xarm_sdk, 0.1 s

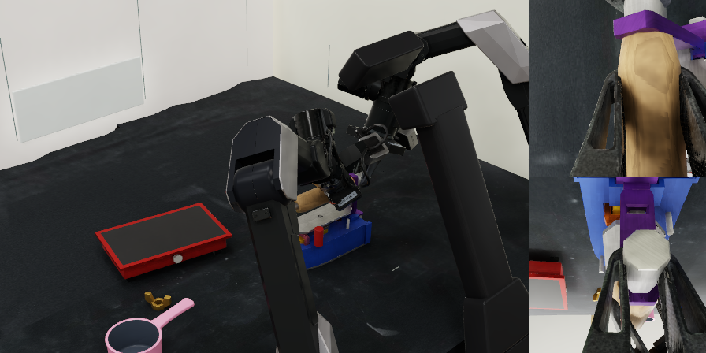R 323 -131 127, 2 44 -90, -100 6 0, 20. L 324 -75 125, 36 -71 -61, -82 7 -57, 30. Camera -491 881 843, 64 -60 -49, -68 -73 0
right.set_servo_cartesian([323.3, -131.2, 127.0, 179.7, 26.1, -93.8])
right.set_gripper_position(180)
left.set_servo_cartesian([323.9, -75.4, 125.5, -137.1, -33.8, -122.0])
left.set_gripper_position(270)

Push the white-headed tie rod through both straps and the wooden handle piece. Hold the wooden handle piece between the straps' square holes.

right.set_servo_cartesian([323.3, -129.5, 127.1, 180.1, 25.8, -94.2])
right.set_gripper_position(139)
left.set_servo_cartesian([323.6, -74.4, 126.2, -136.6, -33.9, -122.7])
left.set_gripper_position(176)
